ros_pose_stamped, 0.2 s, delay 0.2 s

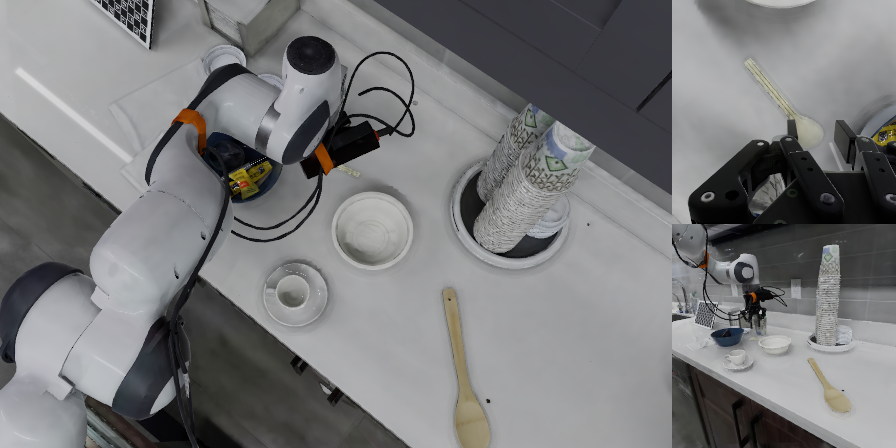R 715 75 92, 2 3 -100, -90 44 0, 39. Camera 344 -266 1192, 24 19 -95, 61 -79 0
pose: {position: {x: 0.7145, y: 0.0753, z: 0.0920}, orientation: {x: -0.529, y: 0.849, z: 0.009, w: 0.016}}
gripper: {position: 0.0394}

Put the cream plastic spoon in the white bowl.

pose: {position: {x: 0.7443, y: 0.0516, z: 0.0851}, orientation: {x: -0.757, y: 0.653, z: 0.000, w: -0.002}}
gripper: {position: 0.0386}
